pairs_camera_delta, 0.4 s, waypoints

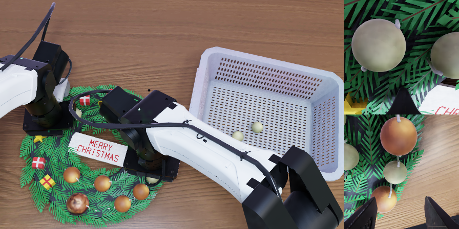R -36 118 761, 0 46 89, 98 18 -9, 42. L -255 40 835, -1 45 90, 100 -5 4, 0. Camera 833, 11 -40 -91

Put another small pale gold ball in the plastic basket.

R: position x=-6 y=+20 z=+52 rotation rx=+1.1 ry=+0.3 rz=+0.6 grip=+1 | L: position x=-4 y=+6 z=+11 rotation rx=+0.4 ry=-0.1 rz=+0.1
